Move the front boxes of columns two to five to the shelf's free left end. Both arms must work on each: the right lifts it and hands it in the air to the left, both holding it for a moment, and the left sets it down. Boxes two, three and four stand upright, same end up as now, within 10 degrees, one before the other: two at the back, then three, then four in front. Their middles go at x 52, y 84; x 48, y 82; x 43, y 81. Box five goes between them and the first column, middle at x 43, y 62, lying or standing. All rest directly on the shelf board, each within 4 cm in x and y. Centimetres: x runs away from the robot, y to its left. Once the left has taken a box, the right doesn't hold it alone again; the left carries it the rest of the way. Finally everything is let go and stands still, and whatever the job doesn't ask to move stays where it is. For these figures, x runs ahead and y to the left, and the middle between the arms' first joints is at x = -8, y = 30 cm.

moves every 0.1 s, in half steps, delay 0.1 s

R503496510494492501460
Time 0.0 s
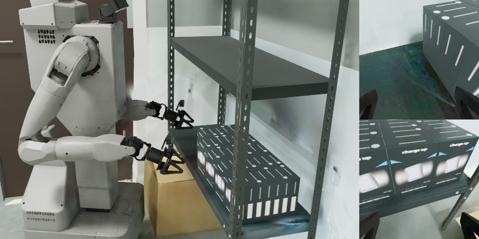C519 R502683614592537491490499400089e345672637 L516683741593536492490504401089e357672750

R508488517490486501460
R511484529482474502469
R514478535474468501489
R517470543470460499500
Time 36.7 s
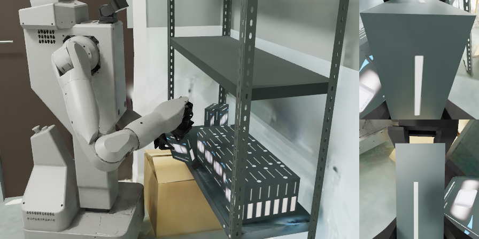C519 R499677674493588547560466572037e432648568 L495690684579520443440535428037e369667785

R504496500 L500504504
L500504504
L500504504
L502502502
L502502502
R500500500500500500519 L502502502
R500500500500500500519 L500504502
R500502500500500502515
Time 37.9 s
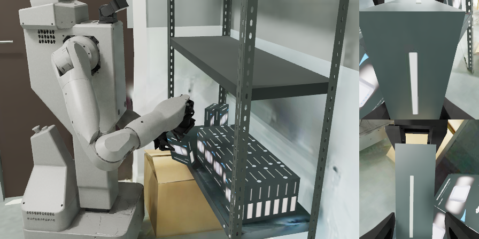C519 R501675674495588548560465572054e433648568 L495692685580522444440535428037e369667785

R499482488 L492496505
R501456476 L485494510
R511440451498504498489 L481496534498492498490
R525428435497508494489 L480502556496482498490
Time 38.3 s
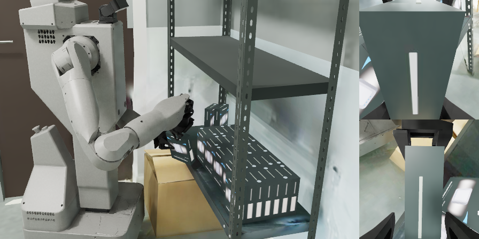C519 R499671672492587548561466572052e433646566 L495690686581520444441535427037e367666786

R534458426497514492493e490448447 L473508583494472501490
R539490428495516490500e479456452 L466508594492466503490
R540504425495518490500 L465506610492460501490
R539506428495520492500 L466508616490458501490
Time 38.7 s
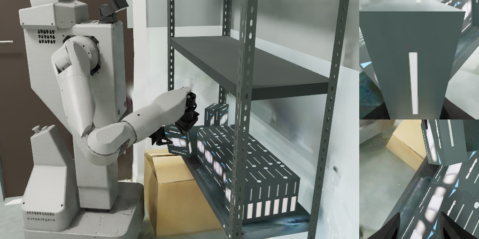C519 R506663658502588547564463567043e431638557 L491690705591517462459533415037e355660787

R539512428497520492500 L475506621488454499490
R538508426497520492500 L483508622488452501490
R538510422495520492500 L498508619488450499490
R538510424495518492500 L508504618488450497490
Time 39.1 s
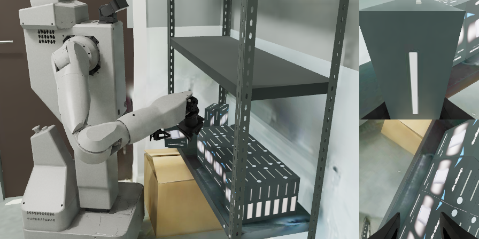C519 R513664646513588545571460559043e425634552 L487691730599514493490525404037e342653782

R539510428495518492500 L522506616486450497490e495518450
R538512426495520492500 L530508613488450499490e510530445
R538512426497520494500 L546506608490450499490
R536514426497518494500 L558500609488448497490
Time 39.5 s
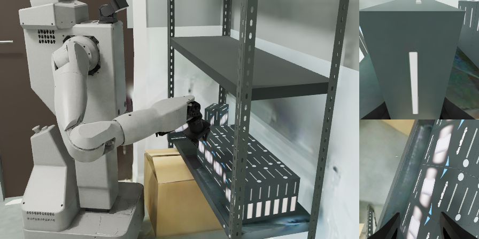C519 R521666632523588541575457550043e421630548 L492692755595514528526517405037e341657771

R536514426495518492500 L569502599487450495490
R537514428495518492500 L576502597489450495490e590576378
R537516428497518492500 L584502594488450497490e613576369
R536516426497518492500 L591506599486446497490e641574369
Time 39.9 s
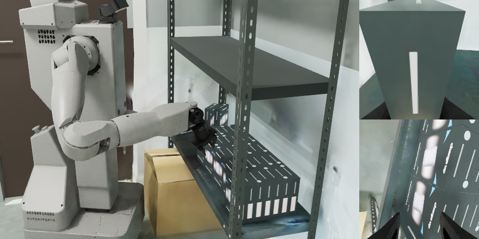C519 R529669619533588536578454542043e417628545 L503693776581515557556510418037e353669756

R534518424495518494500e486502497 L597508600484444498490e665568384
R536518426495518494500e488506499 L602506606485442495490e686560396
R535520430497518492500 L602506592487450495490e682546415
R535518430499518492500 L603510578488458497490e675536427
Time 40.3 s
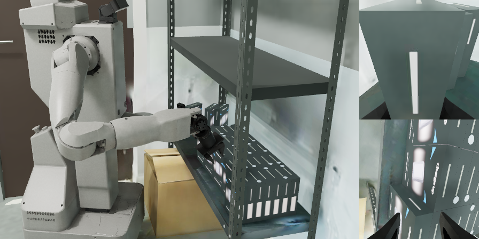C519 R537671604542586529580450533043e415628544 L514694790564518574575505434037e371677740

R530518437497516494500 L592516555490470499490e647524442
R526518439498516496500 L578520536494480499490e618514457
R523508453498512496500 L554524518496490498490e575506472
R520506462498510496500 L526526501
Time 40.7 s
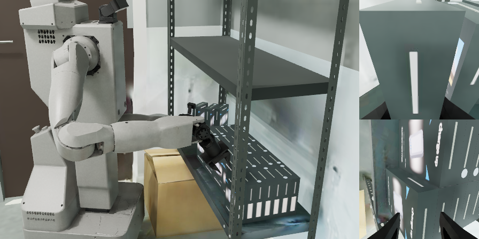C519 R542675593548585523581447525043e414628544 L526697799552521583585501447037e391681733

R515504474500506496500 L506524495
R510502483 L498532498
R505502489 L498522498
R502500496 L500514498
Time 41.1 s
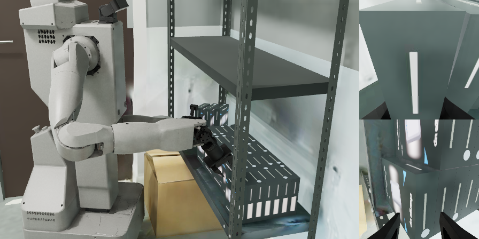C519 R545676588550584521581446522043e414628544 L529699799552519583585498448037e395682731

L500514498
L498514498
L498514500
L498514498
L498512500
L498512500
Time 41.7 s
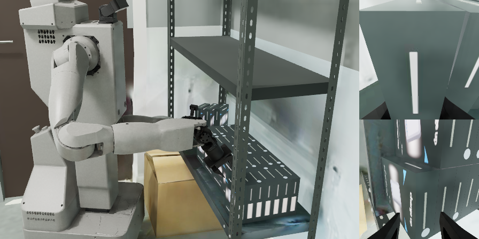C519 R545676588550584521581446522043e414628544 L529699799552519583585499447037e395682731

L498510500
L498510500
L498510500
R509520493498502500500 L498508500500500502514
R519538486500504500500 L500504500500500502511
R517542490 L495498492500500502513
